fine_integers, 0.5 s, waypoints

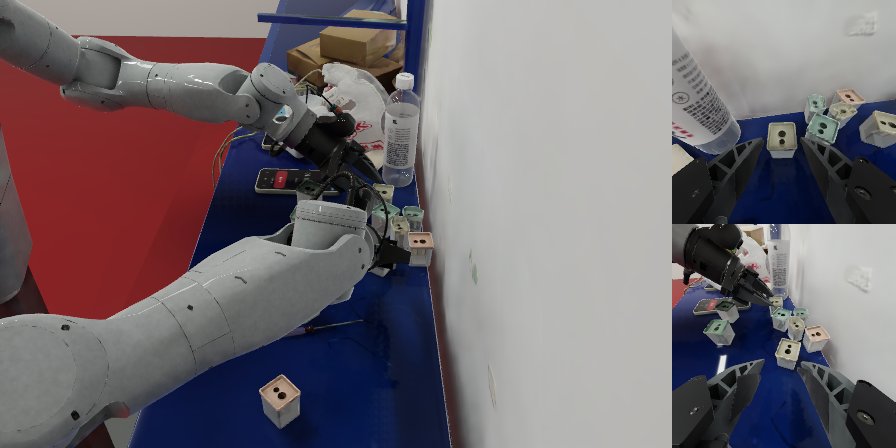R 531 -62 77, 39 68 -62, 87 -50 0, 47. L 599 138 49, 72 -32 -61, -41 -91 0, 47. Camera 341 -704 645, 17 77 -61, 98 -22 0
53072,-6192,7704,-21545,-12418,-10474,4723,59865,13823,4882,26114,-5557,12830,4705

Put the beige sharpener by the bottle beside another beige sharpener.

53072,-6192,7704,-21543,-12421,-10480,4738,59758,13811,3412,26121,-5544,12796,2506
